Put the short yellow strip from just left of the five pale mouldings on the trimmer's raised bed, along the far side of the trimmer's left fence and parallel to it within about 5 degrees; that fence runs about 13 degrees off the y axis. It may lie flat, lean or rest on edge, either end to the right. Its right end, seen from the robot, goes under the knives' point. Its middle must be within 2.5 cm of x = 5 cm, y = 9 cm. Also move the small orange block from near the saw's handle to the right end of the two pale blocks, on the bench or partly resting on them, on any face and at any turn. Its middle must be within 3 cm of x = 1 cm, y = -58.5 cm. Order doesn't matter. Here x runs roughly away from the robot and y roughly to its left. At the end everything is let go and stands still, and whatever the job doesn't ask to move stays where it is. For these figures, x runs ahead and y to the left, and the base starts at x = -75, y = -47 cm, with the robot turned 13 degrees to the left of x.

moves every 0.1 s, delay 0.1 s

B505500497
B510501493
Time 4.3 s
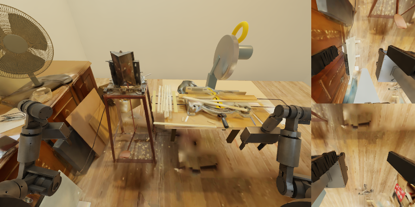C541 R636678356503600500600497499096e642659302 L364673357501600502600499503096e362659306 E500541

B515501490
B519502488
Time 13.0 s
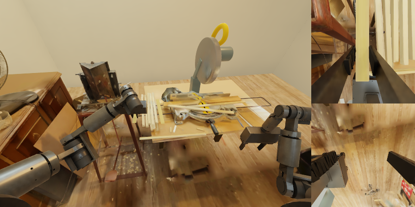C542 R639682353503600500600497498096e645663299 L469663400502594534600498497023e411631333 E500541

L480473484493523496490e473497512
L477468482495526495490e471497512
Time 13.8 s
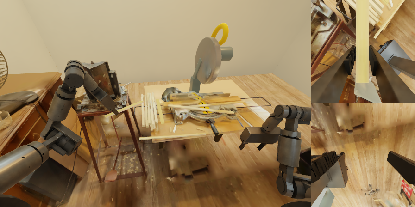C542 R639682353503600500600497498096e645663299 L446635381532594512562489423023e387628342 E500541

L469476482509523499490e477496503
L473482485508519500490e481497502
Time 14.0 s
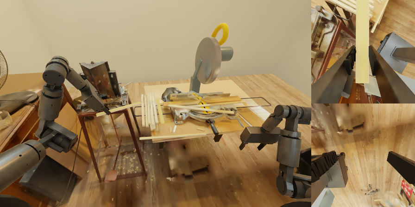C542 R639682353503600500600497498096e645663299 L439629377535593511546493411023e382627343 E500541

L480488489506513500490e486498502
L489493494503507500490e492499501
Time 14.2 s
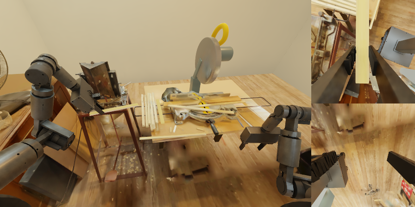C542 R639682353503600500600497498096e645663299 L434625374537592512534498406023e378627343 E500541

L496497498e497499500
hold
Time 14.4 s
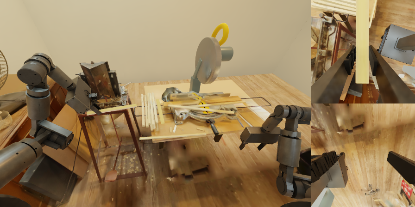C542 R639682353503600500600497498096e645663299 L432624373537592512530500405023e377626344 E500541

hold
hold
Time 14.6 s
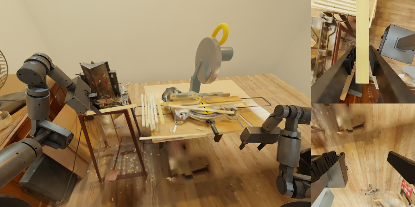C542 R639682353503600500600497498096e645663299 L432624373537592512530500405023e376626344 E500541

hold
L498501502e497500500
L492504507500502501490e489498501
L484507514499505503490e479495502
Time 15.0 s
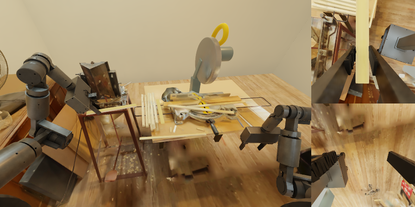C542 R639682353503600500600497498096e645663299 L431625374537592511529500404023e375626344 E500541

L475510521498506503490e471491502
L466512527498506503490e463490500
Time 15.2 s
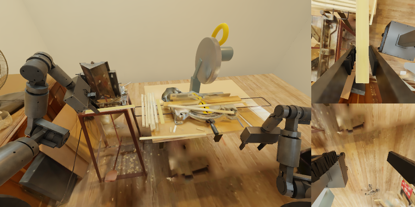C542 R639682353503600500600497498096e645663299 L427626377536593509525500403023e370624344 E500541

L457514530498506503490e457487498
L449515532498506502490e453485495
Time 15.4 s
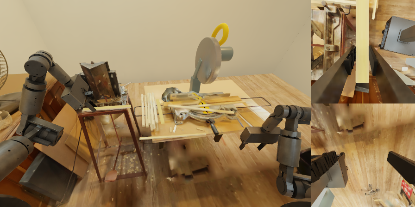C542 R639682353503600500600497498096e645663299 L420629383534594506520499402023e362622344 E500541

L442516532498505500490e451485492
L435516531498503498490e451484488
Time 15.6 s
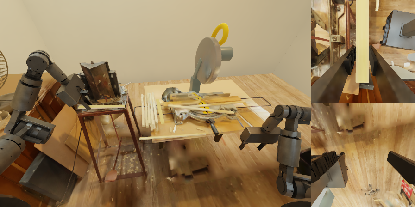C542 R639682353503600500600497498096e645663299 L408633391534594503514498401023e351619343 E500541

L431515529499502497490e452484486
L430513525501500497490e456485484
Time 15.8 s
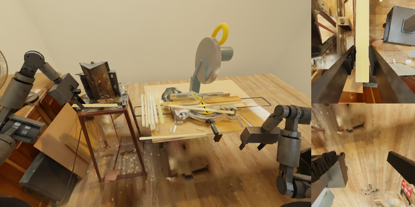C542 R639682353503600500600497498096e645663299 L394636397536593501511496401023e341615341 E500541

L431512520502499497490e460487482
L436511515502499497490e466488483
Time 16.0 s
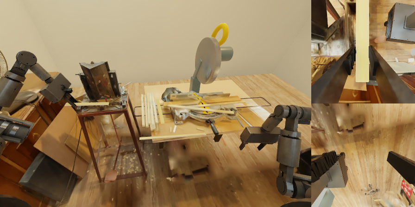C542 R639682353503600500600497498096e645663299 L380639403538592502511497401023e332612337 E500541

L445508511502498497490e472490484
L458505507502498498490e480493487
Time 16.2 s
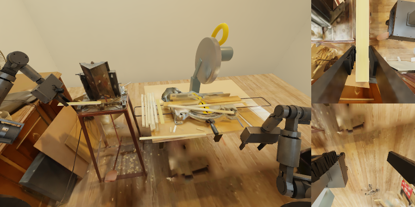C542 R639682353503600500600497498096e645663299 L367641406541591503511499401023e325610334 E500541

L475503503501498499490e488497492
L491502501e495500496
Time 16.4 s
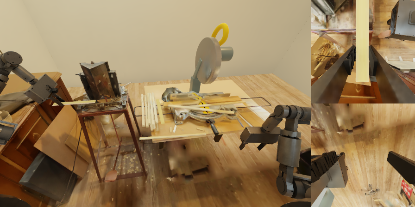C542 R639682353503600500600497498096e645663299 L359642407542591505513500401023e321608332 E500541

hold
hold
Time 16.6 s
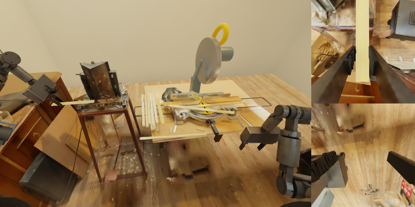C542 R639682353503600500600497498096e645663299 L358642407542591505513500401023e321608331 E500541

hold
hold
R494500500500496500460 L499502504
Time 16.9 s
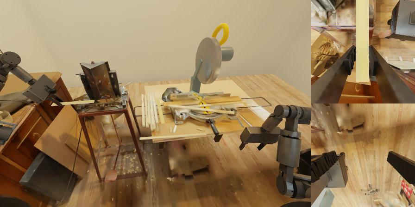C542 R639682353503600500600497498096e645663299 L358642407542591505513500401023e321608331 E500541

R488499499500491500460 L499505509
R487499499500489500460 L499506511
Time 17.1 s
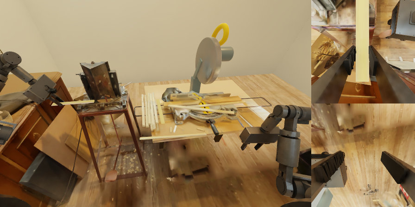C542 R638682353503600500600497502063e645663299 L357643409542591505513500401023e321608332 E500541

R487499500500490500470 L499506511
R487499500500490500489 L499506511
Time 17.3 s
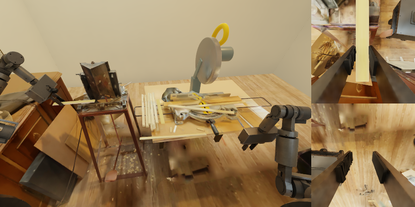C542 R635682352503600500599497510032e644663299 L357644411542591505513500401023e323607333 E500541

R486499499500490500500 L499506511
R486499499500490500500e505498503 L502508507
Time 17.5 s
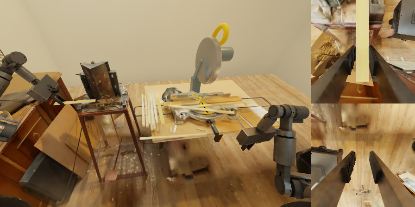C542 R632682352503600500598497518026e644662300 L357646413542591505513500401023e324607335 E500541

R487499500499490501500e506497504 L504511504
R489499500499490500500 L506512502
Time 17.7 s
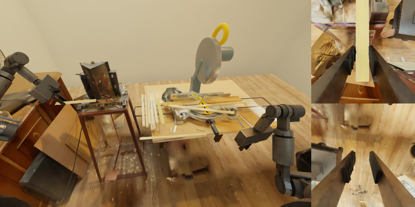C542 R629682352502600500597498526026e644662300 L357647415542591506514500401023e325607335 E500541

R487499499500490500500 L507511501
R486499499500490500500 L508510501
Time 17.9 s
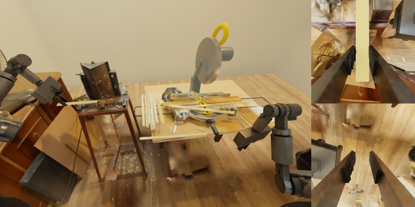C542 R626681352502600500594498533026e644662301 L359650415542591506513500401023e326608335 E500541

R486499500500490500500 L509509502
R487499500500490500500 L511506502
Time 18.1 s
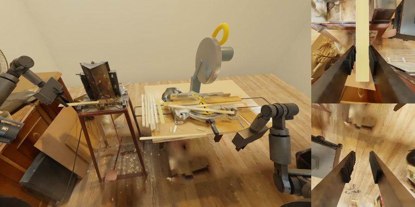C542 R623681352502600500592498540026e643662302 L360652416542591506513500401023e327609335 E500541

R487499499500490500500e504497505 L512504501
R486499499500489501500e505497505 L512504501
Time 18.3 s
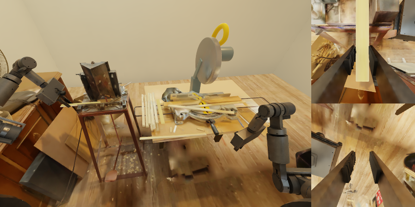C542 R620681352502600500588498547026e643661303 L363653416542591506513500401023e327610336 E500541

R488499500500490500500 L512505502
R487499500500490500500 L510505501
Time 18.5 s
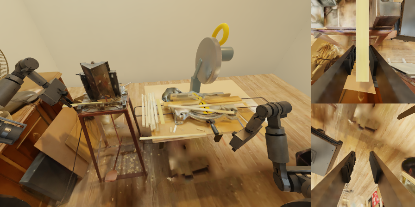C542 R618681352502600500584498554026e644661304 L365654416542591506513500401023e328610336 E500541

R487499500500490500500 L508504501
R487498500500490500500 L505503501
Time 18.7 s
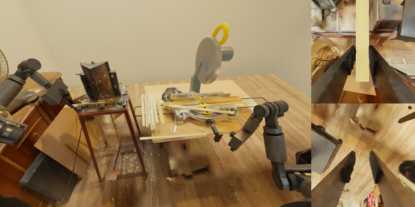C542 R615681352502600500580498560026e643660305 L367655417542591506513500401023e329611336 E500541

R487496500500490500500 L503503500
R487495500500490500500e503494510 L501502500500500500520
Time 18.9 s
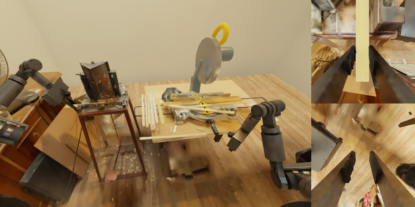C542 R612680352502600500575498566026e642660306 L368655417542591506513500401023e330611336 E500541

R487495500500490500500e504493511 L500501500500500500520
R490495501500490500500 L500499500500500500507
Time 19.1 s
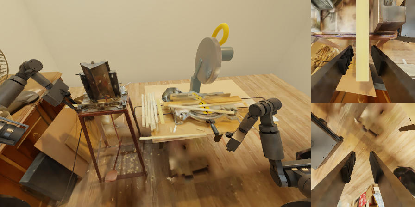C542 R609679352501600500569499572026e642659308 L368655417542591506513500401038e330611336 E500541

R489495501499490500500 L500497500
R493497500500494500500 L500498500
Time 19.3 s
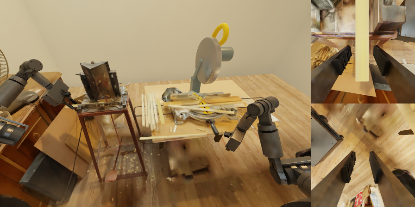C542 R607678352502600500564499577026e642658310 L368655417542591505513500401042e330611336 E500541

R494494500500494501500 L499494499
R493490500500491500500 L497489499
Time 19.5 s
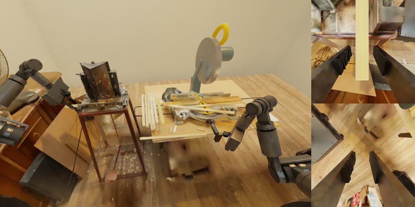C542 R605677352501600500560499580026e641657311 L368655417542591505513500401042e330611336 E500541

R492489500500490500500e504490514 L496486500
R492489500500490500500e505489514 L496486500
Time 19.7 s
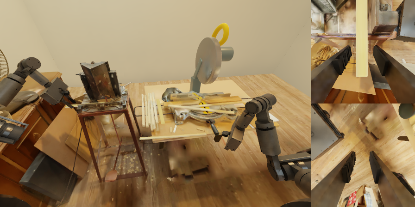C542 R604675352501600500554500584026e641656313 L368652416542591505513500401042e329610337 E500541

R496488501500490500500 L496487500
R497487501500490500500 L496487500
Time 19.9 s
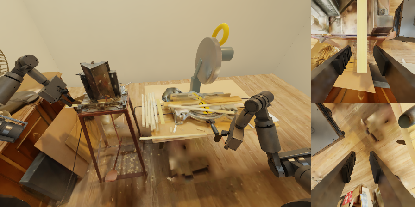C542 R602672352501600500547500588026e642653316 L367649416542591505513500401042e329608337 E500541

R498487500500490500500 L496487500
R498486500500490500500 L496487500
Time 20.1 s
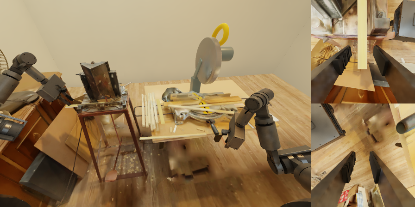C542 R602670352501600500540500591026e641652319 L366646416542591505513500401042e329607338 E500541

R499492501500495500500e507491509 L498492500
R500498501e508495504 L500498500
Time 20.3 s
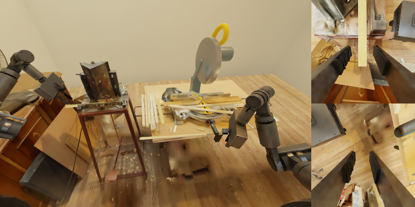C542 R601667352501600500535500594026e642650321 L365644416542591505513500401042e329606338 E500541

hold
hold
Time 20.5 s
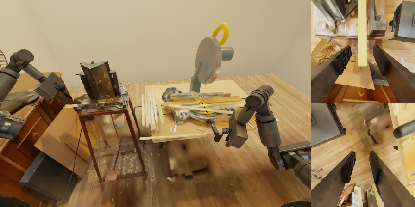C542 R601667352501600500534500594026e643649321 L365644416542591506513500401042e329606338 E500541

hold
R497501503500499501500e500499501
R488504511500497501500e498495507
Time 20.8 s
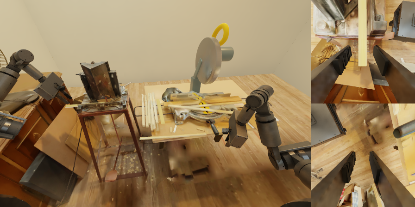C542 R601667352501600500534500594026e643649322 L365644416542591506513500401042e329606338 E500541

R478507521499496501500e495489514
R470510529498495501500e493484520
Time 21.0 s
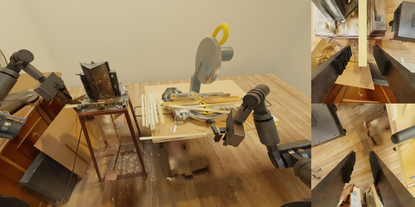C542 R598668355500600499532501595026e643648323 L365644416542591506513500401042e329606338 E500541

R467514535498496500500e493480523
R469517539e493476524
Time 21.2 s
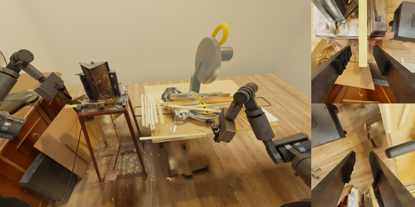C542 R591671363499600498528502596026e641644328 L365644416542591506513500401042e329606338 E500541

R474518542e494474524
R481518544500501499500e495473523
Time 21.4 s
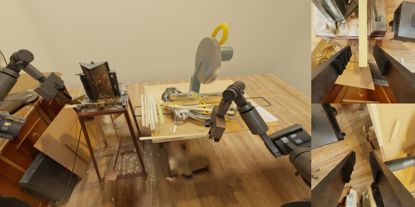C542 R584675371499600497527503596026e640639333 L365644416542591506513500401042e329606338 E500541

R489516544501503499500e496473521
R496512540502505499500e498476517
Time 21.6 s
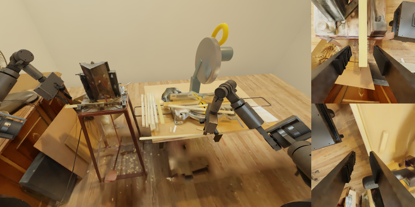C542 R580679381499600498529502596026e639633338 L365644416542591506513500401042e329606338 E500541

R501508532502505499500e498481513
R502504519501503499500e498489507
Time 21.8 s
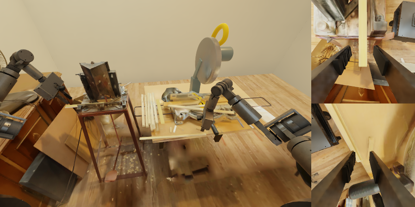C542 R580682389500600499532501595026e639629341 L365644416542591506513500401042e329606338 E500541

R501501507e499496503
hold
